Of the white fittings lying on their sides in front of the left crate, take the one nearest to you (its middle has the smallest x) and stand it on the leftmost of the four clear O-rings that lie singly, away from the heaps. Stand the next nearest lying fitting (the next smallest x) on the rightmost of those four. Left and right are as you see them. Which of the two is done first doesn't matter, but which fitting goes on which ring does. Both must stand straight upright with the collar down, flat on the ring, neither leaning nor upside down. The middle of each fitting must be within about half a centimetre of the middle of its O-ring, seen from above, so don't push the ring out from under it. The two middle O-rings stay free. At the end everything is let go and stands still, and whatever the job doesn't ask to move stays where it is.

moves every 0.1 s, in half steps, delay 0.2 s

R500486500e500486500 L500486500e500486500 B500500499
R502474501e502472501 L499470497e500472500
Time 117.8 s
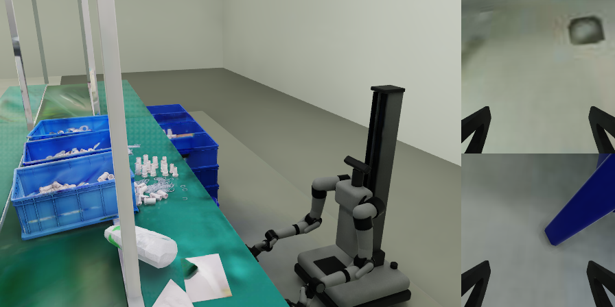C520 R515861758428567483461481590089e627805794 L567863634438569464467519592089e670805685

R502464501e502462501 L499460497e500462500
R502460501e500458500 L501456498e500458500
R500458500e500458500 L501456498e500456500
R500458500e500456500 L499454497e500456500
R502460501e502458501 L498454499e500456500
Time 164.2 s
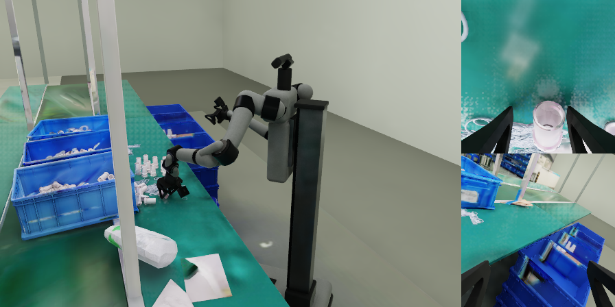C520 R470645826421501561555458572089e579666751 L426706674469592525436499423048e496629611

L496494502
L496494502
L496494502
L496494502
L496494502
L496494502
L496494502
L498496501
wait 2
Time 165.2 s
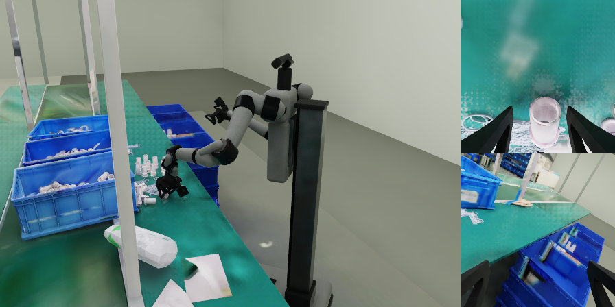C520 R470645826421501561555458572089e579666751 L425706674469592525437500423048e496629611

L500498500502500499460
L500498500502500499460
L500498500500500500467
L501498502500500500478
L501498502500500500478
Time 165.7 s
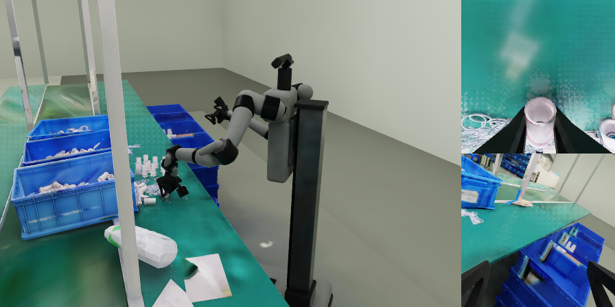C520 R470645826421501561555458572089e579666751 L425706673469592525437500423023e496629611

L501498502500500500479
L501482502
L501468502
L498456501504494494490
L502456499506486484490
L507460495511474474490
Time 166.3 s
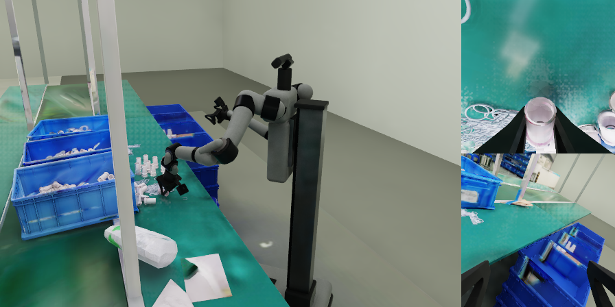C520 R470645826421501561555458572089e579666751 L425702674470592526438502421023e495627610

L510466493515466463490
L515474489518464460490
L518476492518464460490e488468497
L525480487518466460490e492460491
L522480480516464461490
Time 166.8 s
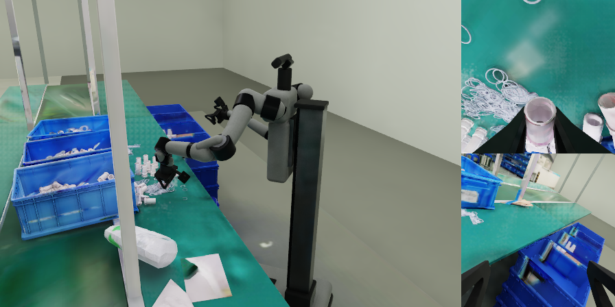C520 R470645826421501561555458572089e579666751 L427694672486594532462525411023e493624610

L525484476514462461490
L532488478516464461490
L535492474515464459490
L536494472515462459490
L538494473516462461490
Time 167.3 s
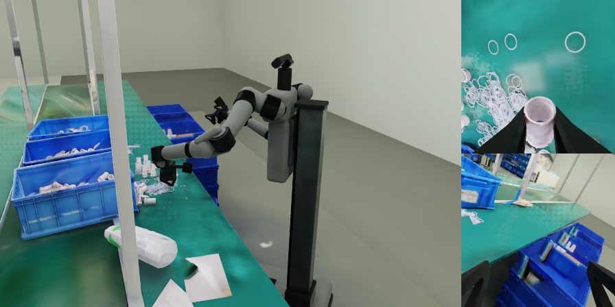C520 R470645826421501561555458572089e579666751 L435689670508588548506547412023e493615606

L539496470516464461490
L545504468515464459490
L544506470514464457490
L543506473516464456490
L538506473517462458490
